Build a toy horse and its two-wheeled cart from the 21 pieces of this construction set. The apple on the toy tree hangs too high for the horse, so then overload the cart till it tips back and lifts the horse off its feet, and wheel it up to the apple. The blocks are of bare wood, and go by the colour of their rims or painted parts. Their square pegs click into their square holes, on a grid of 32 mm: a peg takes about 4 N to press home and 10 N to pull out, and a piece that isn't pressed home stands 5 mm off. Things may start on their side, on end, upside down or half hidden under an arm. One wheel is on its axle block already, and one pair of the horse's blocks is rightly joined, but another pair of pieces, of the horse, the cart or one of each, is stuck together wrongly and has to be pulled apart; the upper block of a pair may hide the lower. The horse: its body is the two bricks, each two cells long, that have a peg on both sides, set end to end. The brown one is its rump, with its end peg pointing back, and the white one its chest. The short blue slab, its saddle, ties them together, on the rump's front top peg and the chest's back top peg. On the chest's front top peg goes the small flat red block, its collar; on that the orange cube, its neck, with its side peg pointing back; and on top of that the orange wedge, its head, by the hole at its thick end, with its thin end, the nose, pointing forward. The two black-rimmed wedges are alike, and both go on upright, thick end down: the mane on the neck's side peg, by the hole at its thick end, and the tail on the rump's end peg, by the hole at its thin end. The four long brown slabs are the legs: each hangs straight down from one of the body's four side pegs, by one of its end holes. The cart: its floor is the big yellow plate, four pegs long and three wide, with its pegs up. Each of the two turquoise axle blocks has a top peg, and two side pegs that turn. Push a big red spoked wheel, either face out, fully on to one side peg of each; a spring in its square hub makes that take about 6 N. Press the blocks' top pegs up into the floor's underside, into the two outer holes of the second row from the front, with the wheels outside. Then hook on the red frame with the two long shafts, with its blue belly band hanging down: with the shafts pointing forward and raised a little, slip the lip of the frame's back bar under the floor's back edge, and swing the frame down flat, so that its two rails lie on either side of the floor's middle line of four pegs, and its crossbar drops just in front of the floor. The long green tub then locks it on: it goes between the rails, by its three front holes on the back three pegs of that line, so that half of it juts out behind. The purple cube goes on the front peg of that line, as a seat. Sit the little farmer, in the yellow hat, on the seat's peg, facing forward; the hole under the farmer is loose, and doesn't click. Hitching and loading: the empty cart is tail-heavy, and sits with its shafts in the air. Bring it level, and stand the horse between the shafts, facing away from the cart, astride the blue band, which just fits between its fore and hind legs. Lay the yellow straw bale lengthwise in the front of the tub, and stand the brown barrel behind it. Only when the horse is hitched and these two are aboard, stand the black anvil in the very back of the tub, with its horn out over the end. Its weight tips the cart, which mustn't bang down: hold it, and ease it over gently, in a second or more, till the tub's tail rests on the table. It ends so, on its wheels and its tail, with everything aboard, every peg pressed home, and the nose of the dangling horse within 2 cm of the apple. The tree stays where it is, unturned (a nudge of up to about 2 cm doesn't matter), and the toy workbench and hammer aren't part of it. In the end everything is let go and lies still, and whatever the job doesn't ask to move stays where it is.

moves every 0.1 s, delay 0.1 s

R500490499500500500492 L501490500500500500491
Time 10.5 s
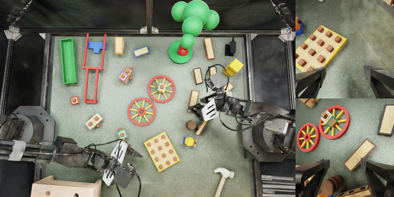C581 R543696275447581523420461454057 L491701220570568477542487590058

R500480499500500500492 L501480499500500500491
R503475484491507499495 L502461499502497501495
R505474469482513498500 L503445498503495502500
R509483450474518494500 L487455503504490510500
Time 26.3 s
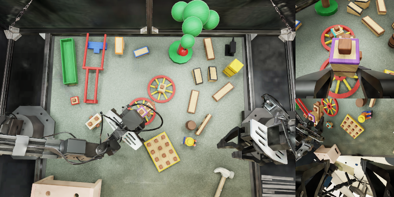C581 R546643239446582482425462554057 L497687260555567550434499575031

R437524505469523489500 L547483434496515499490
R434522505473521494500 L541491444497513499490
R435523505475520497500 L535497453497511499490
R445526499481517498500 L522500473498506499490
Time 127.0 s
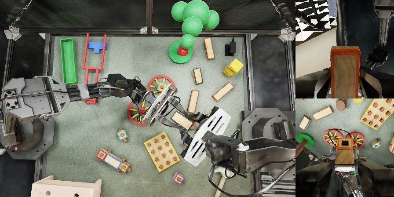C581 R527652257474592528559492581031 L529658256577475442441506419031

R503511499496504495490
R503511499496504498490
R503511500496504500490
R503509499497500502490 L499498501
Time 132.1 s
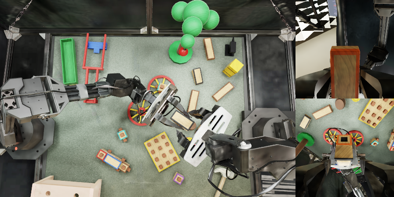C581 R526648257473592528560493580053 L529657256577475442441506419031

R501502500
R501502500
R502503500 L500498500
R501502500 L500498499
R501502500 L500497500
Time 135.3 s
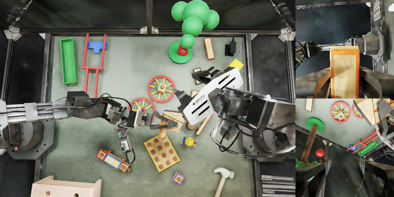C581 R523629281464586536578507562053 L519656255596506474507400505031

L480521497462488521490
L479522496462487520490
L478523494462487520490
L477523495463485519490
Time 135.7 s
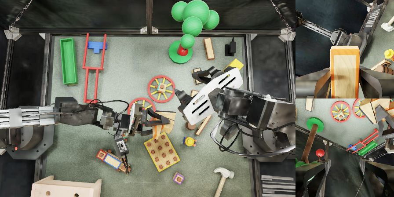C581 R523629281464586536578507562053 L513661255597518483525418552031

L476524495463484519490
L475525494463483518490
L474525493463483518490
L482520494477489512490
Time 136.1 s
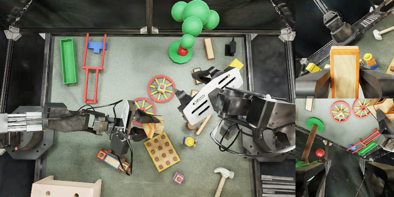C581 R523629281464586536578507562053 L506667254594532491523458588031

L489513496492496507490
L495510497499500503490
L496508497
L496508497
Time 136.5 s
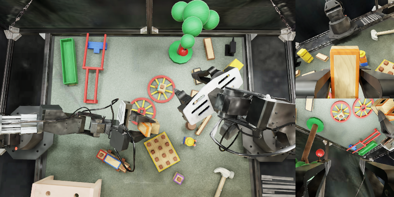C581 R523629281464586536578507562053 L504668254593535492520466592031

L496509496
L497506497
L499504498
L499503499
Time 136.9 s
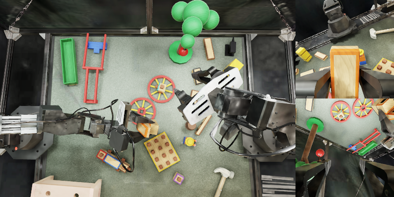C581 R523629281464586536578507562053 L503669253593536492521466592031

L499503499
L500502500
hold
hold
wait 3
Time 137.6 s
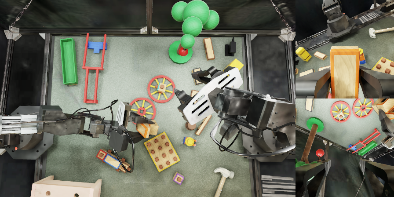C581 R523629281464586536578507562053 L503670253593536492522466591031

hold
L492506498487492506490
R499500499 L484512496474484511490
L478514494467479513490
L476511494466477513490
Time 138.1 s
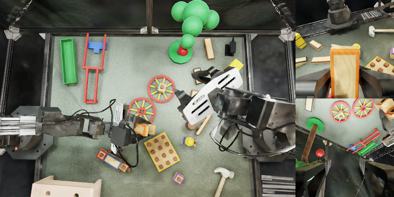C581 R523629282464586536578507562053 L500674252590544495512487598031

L475511493466476512490
L475511493467476512490
L475511492468475513490
L475510491468474513490
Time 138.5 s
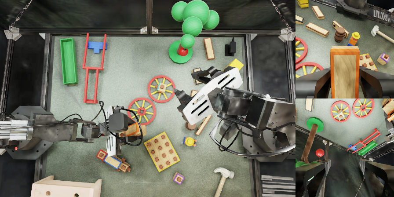C581 R523629282464586536578507562053 L491679249581559500476533591031

L475510490469472513490
L475509489471472513490
L475508489474473513490
L474508489475472513490
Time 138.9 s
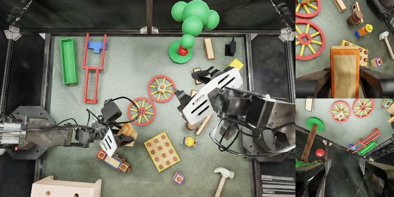C581 R523629282464586536579507562053 L483683246570572501441557557031

L474507488475470513490
L474507487476470514490
L474506487477469514490
L475504487477468514490
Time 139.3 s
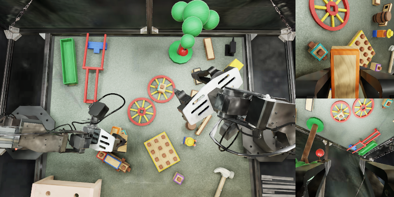C581 R523629282464586536579507562053 L474686242555583500417555508031

L476502486479467515490
L478500486480466515490
L479497484482466515490
L479497483483465515490
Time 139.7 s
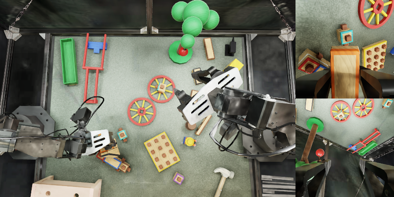C581 R523629282464586536579507561053 L465688237538592497416533458031

L478497483485465516490
L479497482486464517490
L482501484489468516490
L485507485492472515490
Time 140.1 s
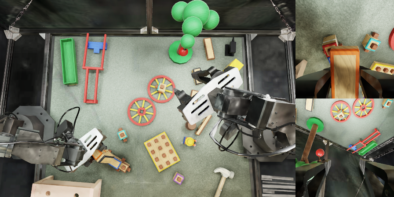C581 R523629282464586536579507561053 L458688231521598493440507421031

L491517491496484510490
L497523495498494504490
L499518499
L497511501
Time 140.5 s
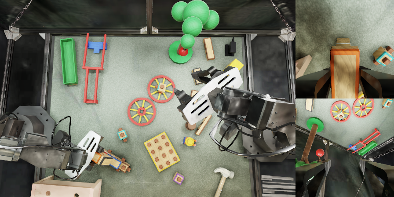C581 R523629282464586536579507561053 L457694228516598491451500413031

L496505502
L496503501
L496504502
L496503502
L496503501
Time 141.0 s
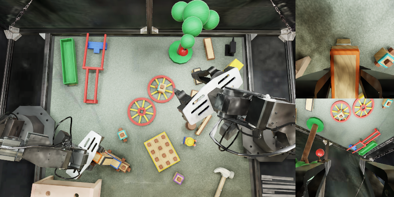C581 R523629282464586536579507561053 L456695228515598491451500413031

L497501501
hold
hold
hold
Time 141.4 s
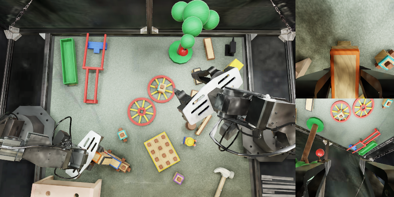C581 R523629282464586536579507561053 L456695229514599491451500413031

hold
L502498499500499500490
L503496497
L503499497
L504500497
L505501497
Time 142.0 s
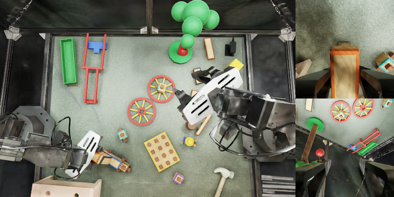C581 R523629282464586536579507561053 L455696229513599492452499412031

L504502497
L503501497
L503500498
L501500498
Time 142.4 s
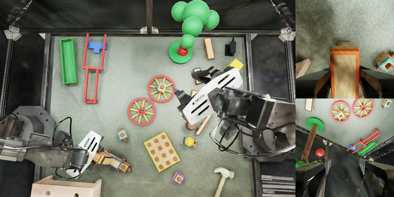C581 R523629282464586536579507561053 L456696229514599492452499412031

L501499498
L501499499
L501499499
L502499499
hold
L502499500
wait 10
L500496499
L500494499
L500494500
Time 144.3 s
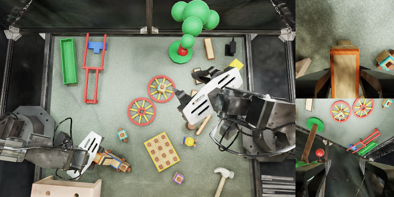C581 R523629282464586536579507561053 L456696228513599492452499412031

L501496499
L500500499
L500502499
L500503499
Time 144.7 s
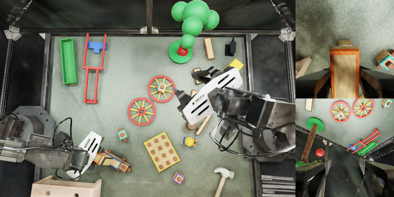C581 R523629282464586536579507561053 L456695228514599492452499412031

L498503499
L497503500
L497503500
L496503500
L496503500
L496503500
L497503500
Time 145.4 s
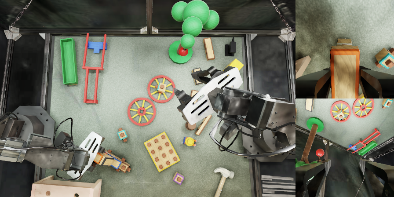C581 R523629282464586536579507561053 L457695228514599491452499412031

L498502500
hold
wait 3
L500497500500499501490
L500494500
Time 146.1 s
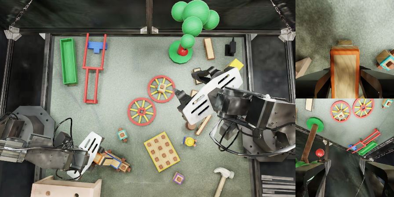C581 R523629282464586536579507561053 L456696228514599492452499412031

L500493500
L502496500
L504497499
L505498499
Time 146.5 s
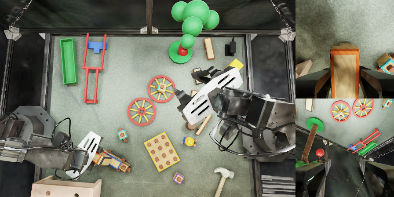C581 R523629282464586536579507561053 L455696228512599492452499412031

L504500499
L503500500
L502500500
hold
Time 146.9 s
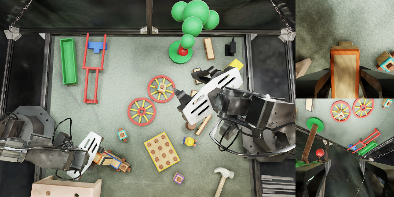C581 R523629282464586536579507561053 L456696228513599492452499412031

hold
L501496500
L502493500
L502492500
L504494499
L505496499
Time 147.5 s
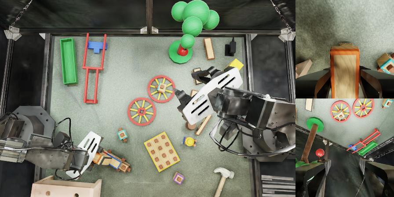C581 R523629282464586536579507561053 L455696228511599492452499412031

L505498499
L505499499
L504499499
L503499500
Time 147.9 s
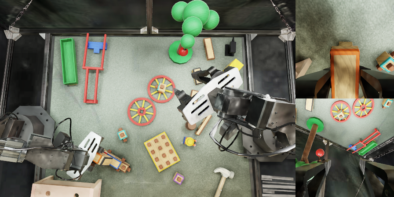C581 R523629282464586536579507561053 L456696228513599492452499412031

L502499500
L502499500
L502499500
hold
L501498500
hold
L502499500
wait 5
L500501500
L500503500
L499505500
L500505500
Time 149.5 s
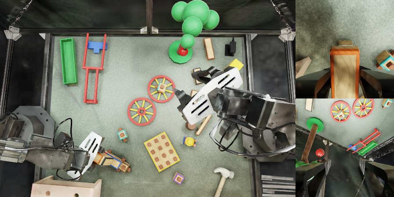C581 R523629282464586536579507561054 L457696228514599492452499412031

L498506500
L497507501
L497507501
L496508501
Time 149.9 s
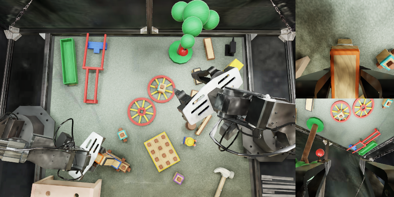C581 R523629282464586536579507561054 L457697227515599491452500412031

L492511502501501503490
L490513503502500504490
L487514503502500505490
L500500500500500500490
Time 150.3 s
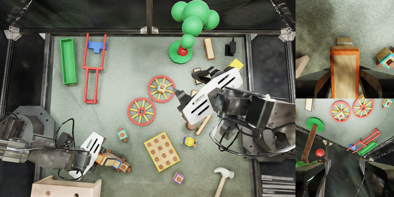C581 R523629282464586536579507561054 L458697227515598491452500412031

hold
L498502501
L498502500
L498498500
L498494500
L499493500
L501492500
L502492500
L502494500
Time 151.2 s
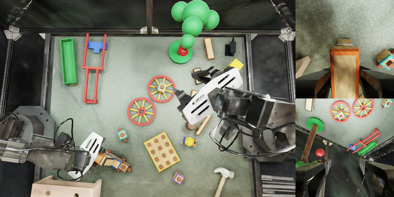C581 R523629282464586536579507561054 L457696228514599492452499412031

L502495499
L502495500
L502495500
L502496500
L502497499
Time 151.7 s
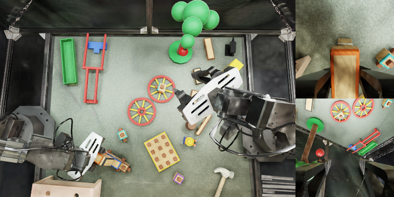C581 R523629282464586536579507561054 L457695227514599492452499412031

L501498499
hold
hold
hold
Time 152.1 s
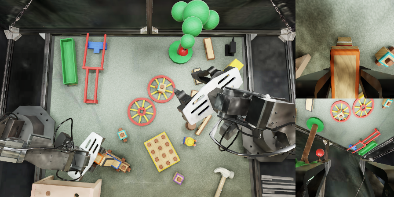C581 R523629282464586536579507561054 L457694227515599491452500412031

hold
L497499501
L495499502501501502490
L495501502
L496504501
L498506500
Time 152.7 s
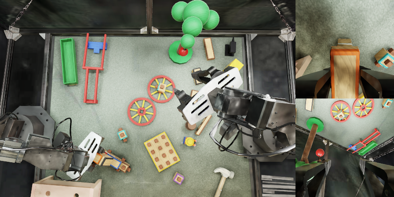C581 R523629282464586536579507561054 L457694228514599492452500412031

L498507500
L497507501
L496507501
L495507501
